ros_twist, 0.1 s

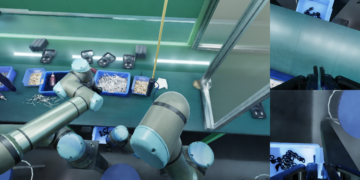R 83 181 -57, 3 34 -94, -100 0 -3, 7. L 318 276 123, 0 0 -100, -27 96 0, 6. Camera -140 8 1002, 51 1 -86, 5 -100 1

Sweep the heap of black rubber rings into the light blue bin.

right_twist: {linear: {x: 0.000, y: 0.000, z: 0.000}, angular: {x: 0.00, y: 0.00, z: 0.00}}
right_gripper: {position: 0.000}
left_twist: {linear: {x: 0.000, y: 0.004, z: 0.002}, angular: {x: 0.00, y: 0.00, z: 0.00}}
left_gripper: {position: 0.007}
